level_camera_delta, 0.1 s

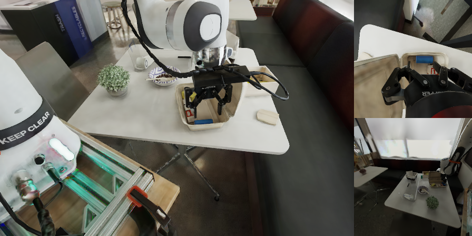R 90 392 413, 6 98 -18, -99 4 -11, 77. Camera 442, -2 70 71, 100 2 0

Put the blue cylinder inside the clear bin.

R497501499500500500499
